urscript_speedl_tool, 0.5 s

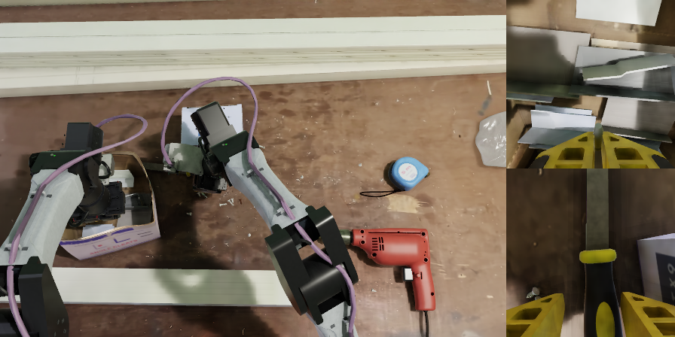R -105 965 367, -38 91 18, 10 -15 98, 38. L -288 936 270, -1 100 1, 99 1 15, 4. Camera 995, 0 93 36, 100 0 0

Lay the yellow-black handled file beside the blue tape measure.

speedl(in_tool([-0.001, 0.000, 0.003, 0.00, 0.00, 0.00]), a=5) # right
rq_move(154) # right
speedl(in_tool([0.001, 0.000, 0.028, 0.01, -0.03, 0.01]), a=5) # left
rq_move(255) # left
